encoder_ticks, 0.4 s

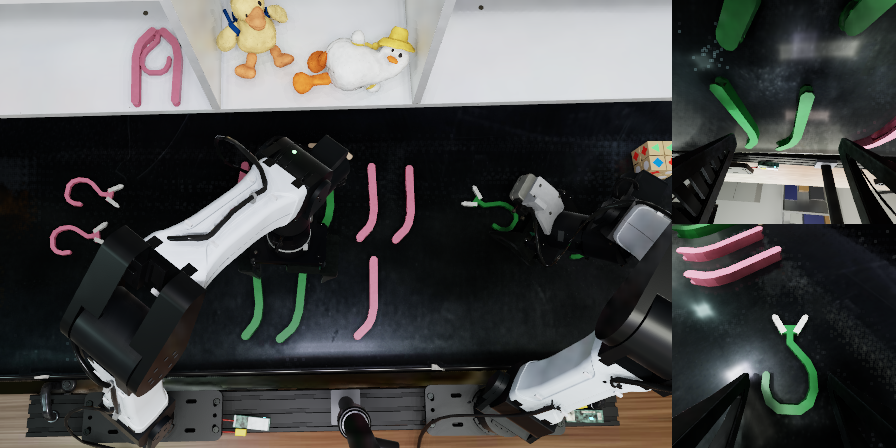R joints -33 107 47 -30 -46 -90, 291 -301 14, 39 59 -71, 82 -57 -2, 67. L joints -38 112 77 -72 11 -33, 202 46 51, -35 3 -94, -8 -100 -1, 92. Camera 67 -9 891, 24 -2 -97, -2 -100 1
1668,3268,2584,1705,1530,1028,67,1610,3326,2924,1231,2171,1674,92

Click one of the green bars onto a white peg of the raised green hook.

1668,3268,2584,1705,1530,1028,68,1598,3355,2944,1236,2168,1676,50
